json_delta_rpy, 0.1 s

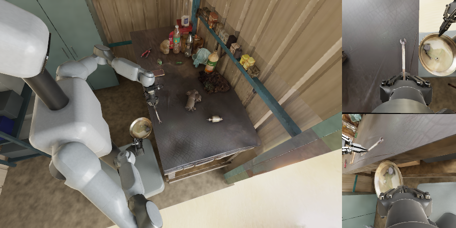R 228 26 -36, 34 64 -69, 3 -74 -67, 5. L 394 191 36, 5 -26 -97, -100 3 -6, 8. Camera 274 -469 995, 19 51 -84, 94 -35 0

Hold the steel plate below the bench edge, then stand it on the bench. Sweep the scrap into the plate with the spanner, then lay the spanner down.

{"right": {"grip": 0.00}, "left": {"position": {"x": 2.2, "y": -0.4, "z": 0.0}, "rotation": {"roll": 0.1, "pitch": 0.0, "yaw": 0.4}, "grip": 0.00}}
